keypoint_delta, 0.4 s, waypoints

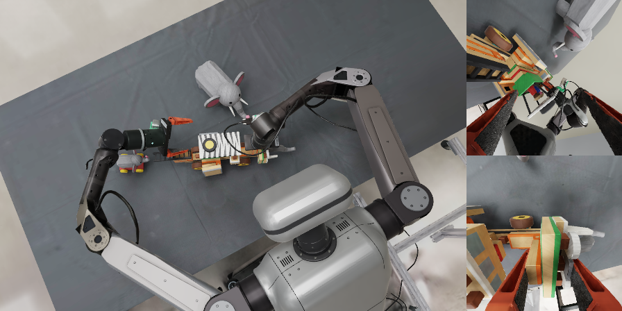R 86 1166 271, 1 100 1, 100 -1 8, 47. L -150 1088 289, 84 51 21, 20 -64 74, 97. Camera 1281, 0 98 21, 100 0 0

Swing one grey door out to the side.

R502501500510498500484500498 L498514514495498513502501502
